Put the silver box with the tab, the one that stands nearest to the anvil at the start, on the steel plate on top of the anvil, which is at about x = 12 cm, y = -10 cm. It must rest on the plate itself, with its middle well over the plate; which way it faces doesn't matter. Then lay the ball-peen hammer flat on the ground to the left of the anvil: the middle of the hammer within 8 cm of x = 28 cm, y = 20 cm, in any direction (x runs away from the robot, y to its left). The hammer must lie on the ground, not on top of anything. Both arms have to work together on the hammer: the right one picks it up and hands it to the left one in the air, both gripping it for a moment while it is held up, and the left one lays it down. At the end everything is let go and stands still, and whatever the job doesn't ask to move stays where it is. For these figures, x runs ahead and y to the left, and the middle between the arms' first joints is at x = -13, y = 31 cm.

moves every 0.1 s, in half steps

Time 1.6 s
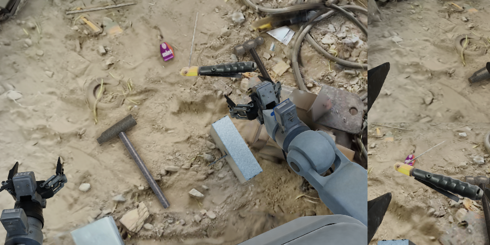C578 R537782340459560569586500550102e624723218 L410776291490555583599500512102e459721149

R503502478496500499500
R506506456493500496500
R508508435489500494500
R507508427487500494500
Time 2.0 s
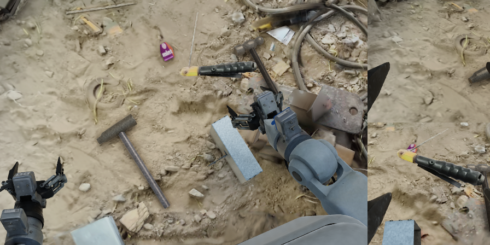C578 R539783331462565566587500550102e626720213 L410776291490555583599500512102e459721149

R506506424487500494500e528468478
R506506424487500494500e532468485
R506508422488498492500
R506508422487498494500
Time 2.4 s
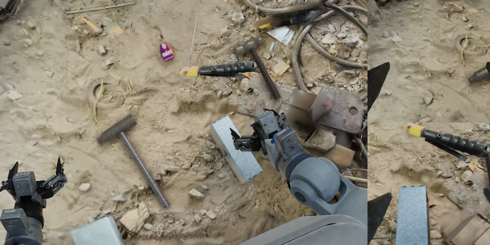C578 R540785316465572560587500550102e631714209 L410776291490555583599500512102e459721149

R508508425487498494500
R510508425488500492500e525468487
R506506430487500494500e527470496
R501504452492498498500
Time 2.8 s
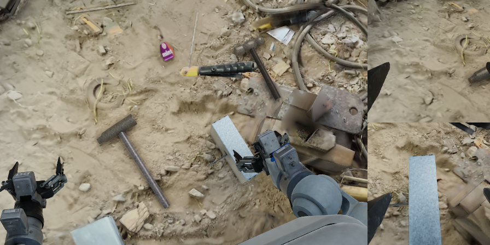C578 R542787303468578554587500550102e635708206 L410776291490555583599500512102e459721149

R502502463495498496500
R505502464495500496500
R504502463494500498500e523484514
R504502470494500498500e527486526
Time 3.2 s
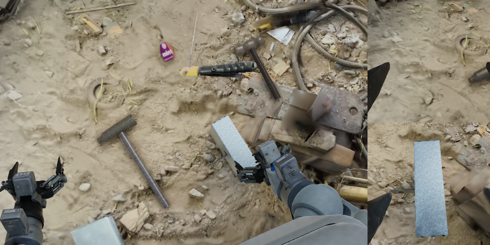C578 R543787297470580551587501550102e637706205 L410776291490555583599500512102e459721149

R501502477
R497500482498498499500
R501500484497500497500
R503500484e520494530
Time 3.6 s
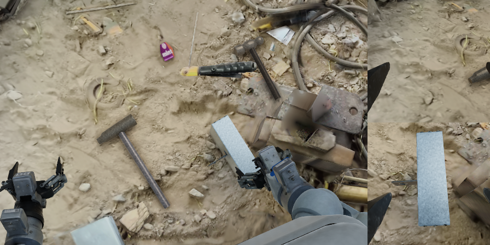C578 R544788292472582549587500550102e639704207 L410776291490555583599500512102e459721149

R499500485498500499500e526492538
R500500487
R498498493
hold
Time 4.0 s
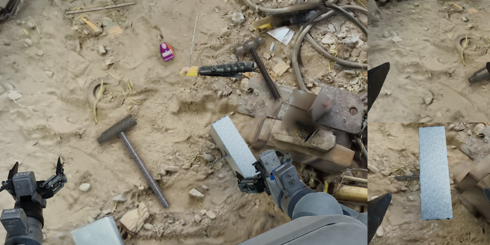C578 R544788290471583548586500551102e642703211 L410776291490555583599500512102e459721149

hold
hold
R495512509498500499490
R490528518498500499490
R482548530498500499475e486540544
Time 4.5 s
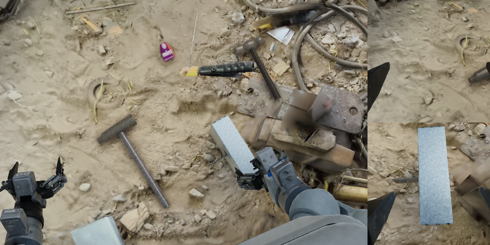C578 R543790292472583548586500551094e641705212 L410776291490555583599500512102e459721149

R479562533498500499480e485544554
R488548532503500499487
R487548527500500500494
R481548525e484530541
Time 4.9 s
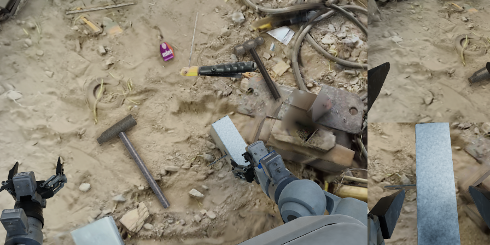C578 R539801298471583548586501550074e638712221 L410776291490555583599500512102e459721149

R484546529e487528546
R494528519
R496524513
R492522512
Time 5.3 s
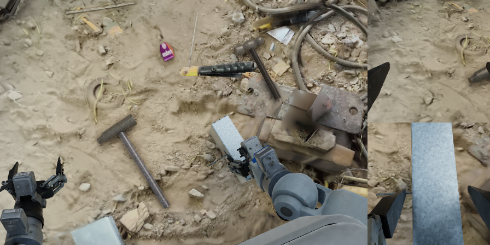C578 R538806301472583548586500551073e636716226 L410776291490555583599500512102e459721149

R490522511e496512532
R491520510e498508537
R496518511
R497516510
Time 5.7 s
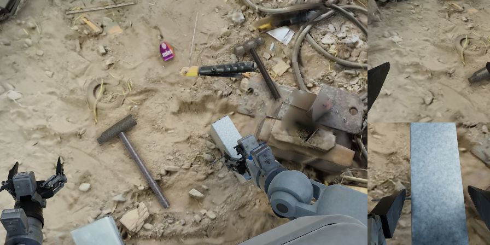C578 R536811304472583548586500551073e635717231 L410776291490555583599500512102e459721149

R495514509
R491514508e496506524
R492512506e500504527
R500506506
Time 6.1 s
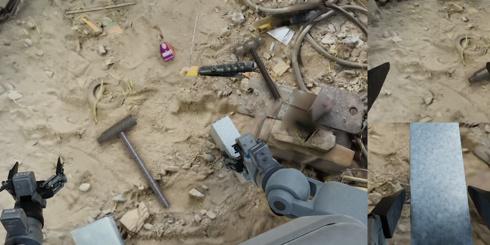C578 R535812305471583548586501550073e635718234 L410776291490555583599500512102e459721149

R501504503
hold
hold
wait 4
R500500500500500500460
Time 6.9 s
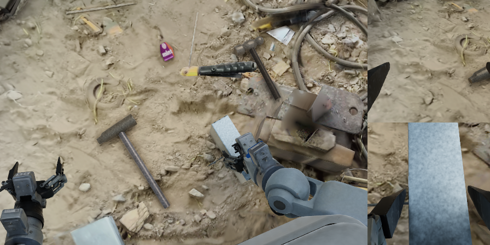C578 R535813305472583547586501551068e635718235 L410776291490555583599500512102e459721149

R500500500500500500460
R500500500500500500460
R500500500501500498460
R500500500501500498460
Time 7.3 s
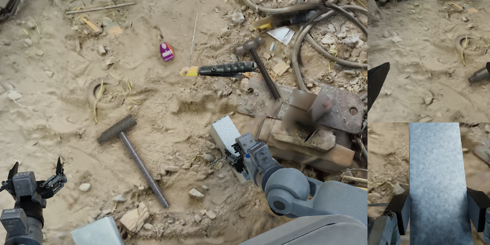C578 R535813305472583548586500551054e635718235 L410776291490555583599500512102e459721149

R500500500500500500460
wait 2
R492478498
R485458493
R478418497501496503490
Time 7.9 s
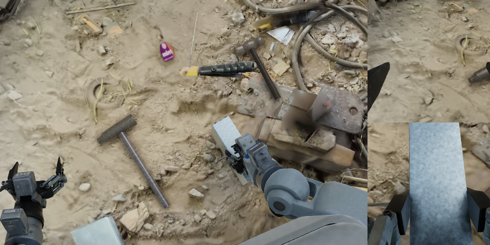C578 R535809303473584546586499551054e636717236 L410776291490555583599500512102e459721149

R476388503501492504490e529474533
R492376518503482503490e555446569
R503376530505472504490
R511378537505468504490
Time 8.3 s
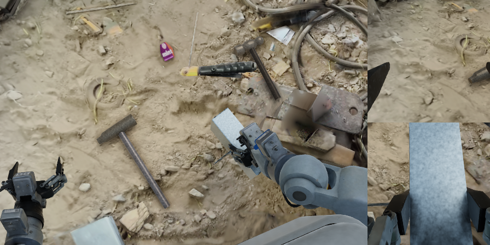C578 R536788306467585542578500563054e646706247 L410776291490555583599500512102e459721149

R512380540503470503490e566384599
R516380541503470503490e560362606
R515378543505470504490
R517380539505470504490
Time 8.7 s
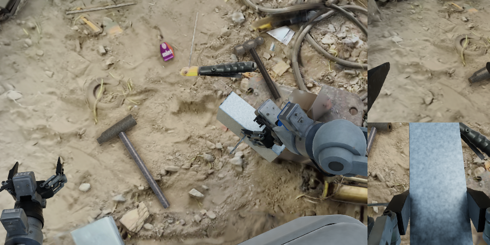C578 R541767312458584533563502577054e656676265 L410776291490555583599500512102e459721149

R521384538506470502490e512266592
R538396533504466501490e460186603
R555404537504464499490
R565438525503464497490e422276513
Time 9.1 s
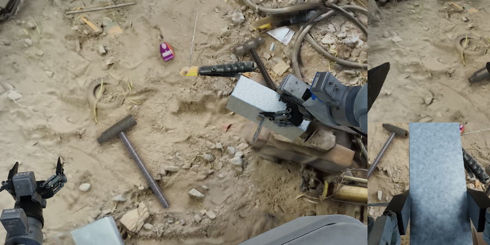C578 R546749318449583524546502589054e652628280 L410776291490555583599500512102e459721149

R574462524503474497490
R573474522501478498490
R572484519503480499490
R574494518503482499490
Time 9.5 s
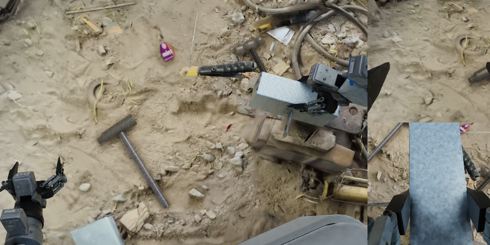C578 R562743320446583514527501596054e643607276 L410776291490555583599500512102e459721149

R577500515501482498490
R575506514500482500490
R578510513502484501490
R577512510502484501490
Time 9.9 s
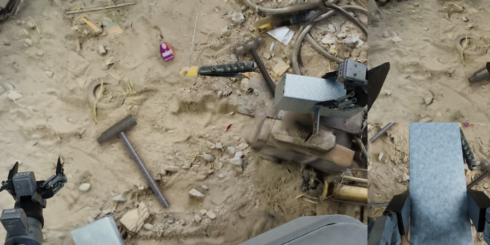C578 R577744322445583507513500599054e642605275 L410776291490555583599500512102e459721149

R575514508500484500490
R569516508500486500490
R559514507500488500490
R545510504500490500490
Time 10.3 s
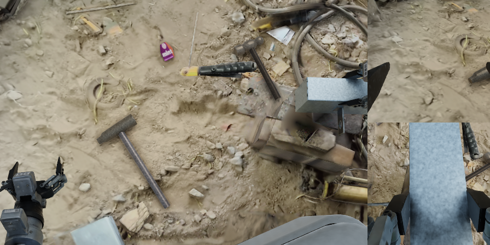C578 R588747323445583502504501600054e643607276 L410776291490555583599500512102e459721149

R524504504500494500490
R513512500
R507518498499496502490e515524501
R506520500e516526501
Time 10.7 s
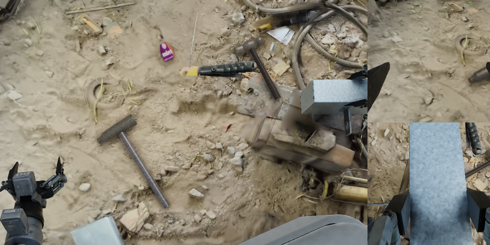C578 R593750323445584499500501600054e645610277 L410776291490555583599500512102e459721149

R506514502
R506512502
R506512502500498500490
R504512501
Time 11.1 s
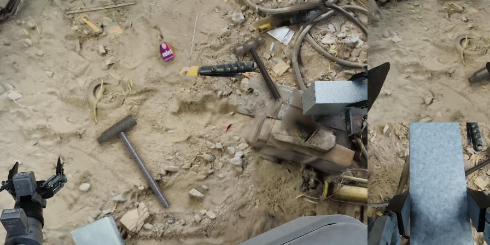C578 R594753323445584499500501600054e646613277 L410776291490555583599500512102e459721149

R502512501
R501506498
hold
hold
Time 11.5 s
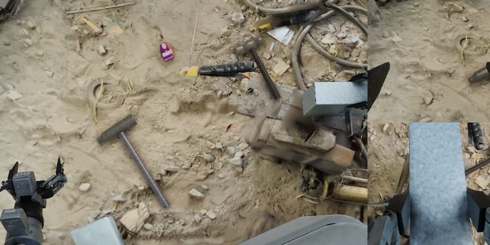C578 R595754323445584499499501600054e647614278 L410776291490555583599500512102e459721149

hold
hold
hold
hold
R499500502500498500528
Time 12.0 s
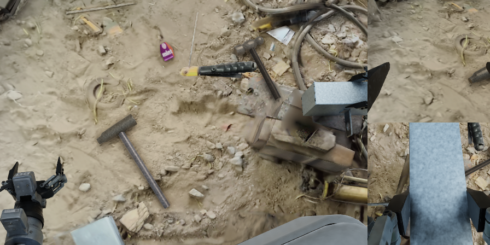C578 R594754323445584499499501600055e647614278 L410776291490555583599500512102e459721149

R499500502500498500528
R500500500500500500525
R502504494500500500509
R501502496
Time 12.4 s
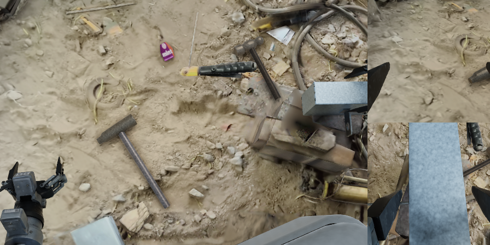C578 R595754323445583499499500600081e647614278 L410776291490555583599500512102e459721149

hold
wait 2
R497476503499504502500
R494454504499508502500
R487430519501518503500
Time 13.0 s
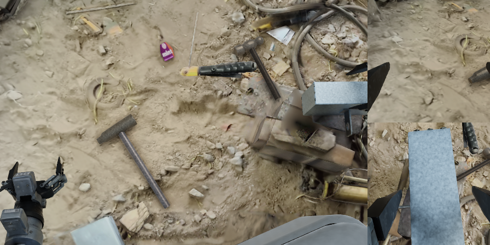C578 R594750324444583501502500600081e645611276 L410776291490555583599500512102e459721149

R478420529503524505500
R474448534502530507500
R472478533502536507500
R469500536500538506496
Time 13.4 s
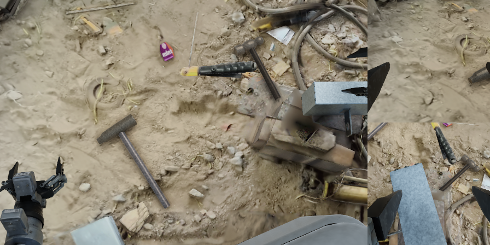C578 R589739331442580515524499597081e642603272 L410776291490555583599500512102e459721149

R465504541501538509500
R460506544503536509494
R460508539501536509500
R462510540501536509500
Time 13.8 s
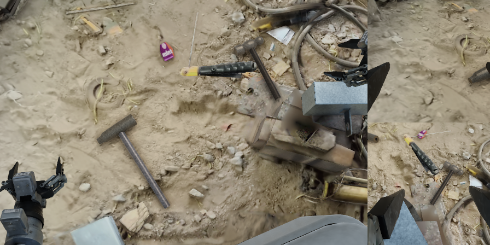C578 R583740341444577532549500587075e645606271 L410776291490555583599500512102e459721149

R464514539501538509500
R467520536501538509495
R468522534501536511500
R470538534492526506493
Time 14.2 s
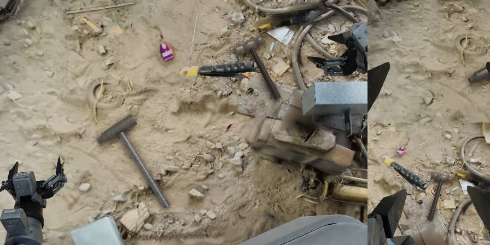C578 R576745350451573547573504569070e650618273 L410776291490555583599500512102e459721149

R472552535484516503495
R478544541487510502500
R490550539485508499495
R495562536482506498495
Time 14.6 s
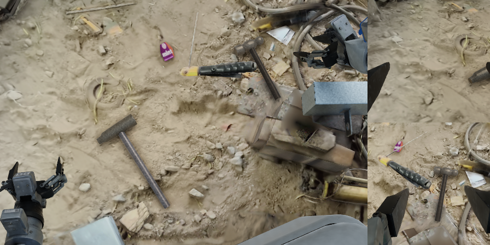C578 R572756355454579541577512563064e656637276 L410776291490555583599500512102e459721149

R497568535481506500500
R499542529489506503500
R500542527489506501500
R500558527484504499500
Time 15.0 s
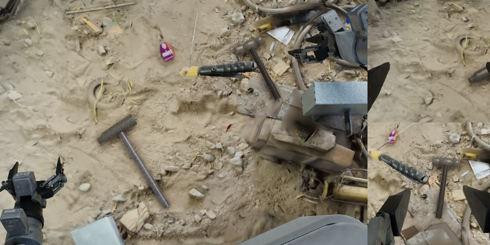C578 R571767359456584532578518560062e658660274 L410776291490555583599500512102e459721149

R495568530480506502500
R498540531489506501500e480564515
R500542527489506501492e477544526
R501558528484506499492
